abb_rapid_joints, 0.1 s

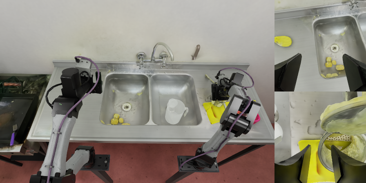R joints -28 106 72 -28 -17 -28, 385 -453 66, 55 5 -84, 8 -100 -1, 40. L joints -3 54 68 -37 6 2, 299 258 329, 91 -15 -38, -16 -99 0, 82. Camera -190 47 964, 56 0 -83, 1 -100 1
T_ROB_R: MoveAbsJ [-27.7,105.6,72.0,-27.7,-17.1,-27.8], vmax, fine, tool0;
T_ROB_R: g_MoveTo 39.8;
T_ROB_L: MoveAbsJ [-3.1,54.4,68.5,-36.7,5.5,2.4], vmax, fine, tool0;
T_ROB_L: g_MoveTo 82.3;

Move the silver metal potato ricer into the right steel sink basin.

T_ROB_R: MoveAbsJ [-27.1,106.8,71.3,-25.0,-16.7,-27.4], vmax, fine, tool0;
T_ROB_L: g_MoveTo 83.2;
